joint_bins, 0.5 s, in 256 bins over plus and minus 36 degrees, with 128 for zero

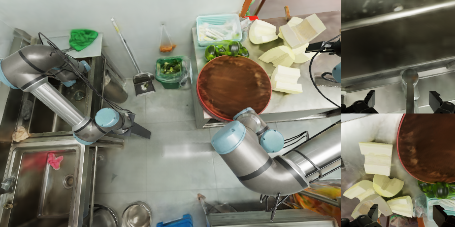R joints 44 -127 110 -95 -69 -42, 374 -511 430, 50 -1 -87, 0 100 -1, 87. L joints 135 -45 107 -198 -43 -24, 256 1164 63, -16 86 -48, -98 -9 18, 87. Camera -118 3 980, 24 11 -96, 16 -99 -7

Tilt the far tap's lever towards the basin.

128 128 128 128 128 128 255 127 128 129 124 130 130 255
